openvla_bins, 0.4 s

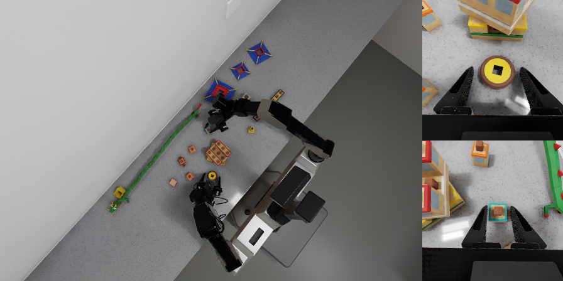R -10 -61 1286, -64 54 55, -56 -81 14, 38. L 4 188 1274, 22 -73 65, 97 24 -5, 75. Camera 1303, 0 -17 -99

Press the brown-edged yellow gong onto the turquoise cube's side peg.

128 127 128 128 128 127 0 128 128 128 128 127 127 86
